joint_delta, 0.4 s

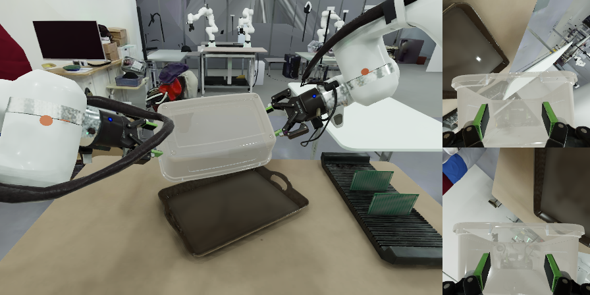R joints 1 14 12 -106 68 118 27, 623 -107 236, 8 86 -50, -76 -27 -60, 74. L joints -2 -23 -17 -146 -99 155 -26, 516 196 229, 62 -61 -49, 75 28 60, 74. Camera -51 24 515, 88 1 -47, 1 -100 1

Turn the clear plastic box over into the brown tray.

R514516485555385452657499 L493509451522694533177499
